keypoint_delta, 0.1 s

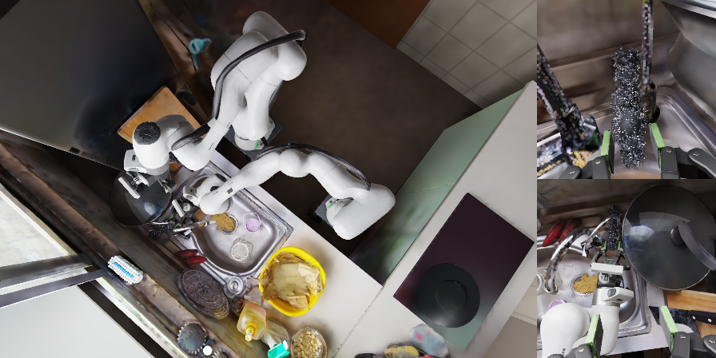R -398 1037 141, -22 94 -27, -76 0 65, 65. L -464 1398 1, -73 35 -59, -63 1 78, 44. Camera 1418, 0 99 15, 100 0 0

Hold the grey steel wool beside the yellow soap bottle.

R500500500503500497496500503 L499501498526502469477502530
